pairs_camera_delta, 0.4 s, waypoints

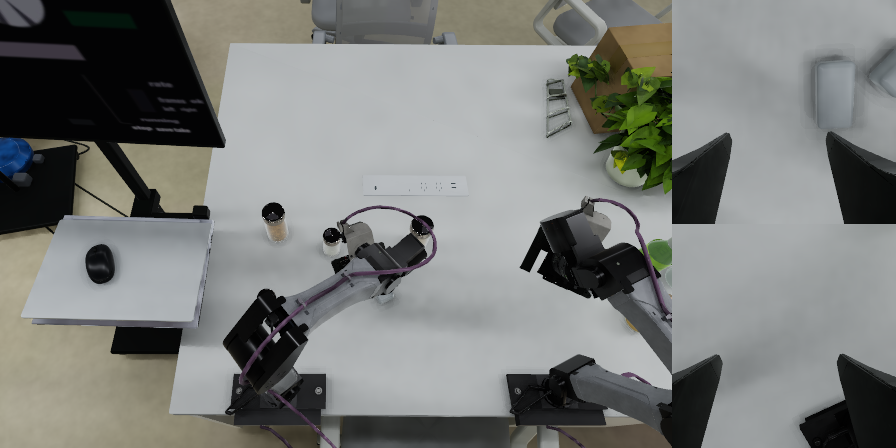R 451 98 928, 26 -6 96, 88 42 -21, 87. L 59 140 1003, -20 2 98, 92 -33 20, 71. Camera 1064, 1 -46 -89

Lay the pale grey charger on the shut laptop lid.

R: position x=+0 y=+0 z=+0 grip=+1 | L: position x=+61 y=+10 z=+26 rotation rx=+0.8 ry=-2.3 rz=-2.1 grip=-1
